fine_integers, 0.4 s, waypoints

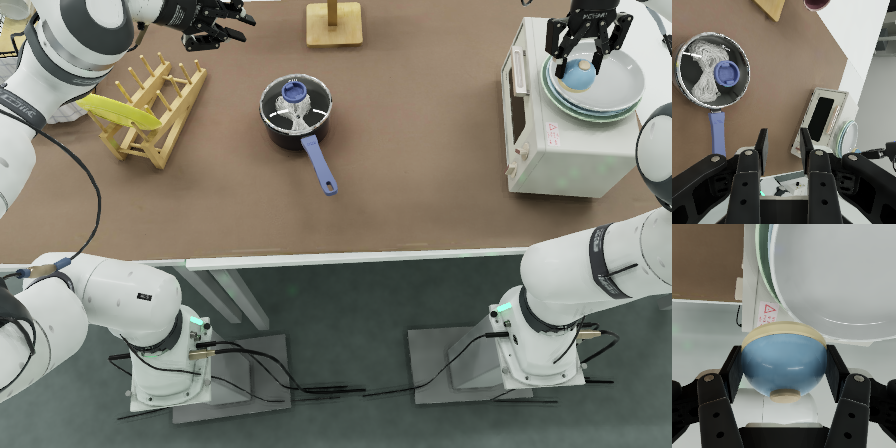R 358 -437 301, -48 -3 -88, 6 -100 0, 64. L 420 167 381, 31 -66 -69, 29 -62 73, 32. Camera -234 23 988, 41 0 -91, -4 -100 -2
35781,-43727,30134,30306,974,-7765,6355,41999,16713,38120,22832,5086,2162,3175

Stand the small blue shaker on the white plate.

40157,-51301,28460,30083,1274,-8131,2325,41974,16724,38103,22835,5074,2146,3161
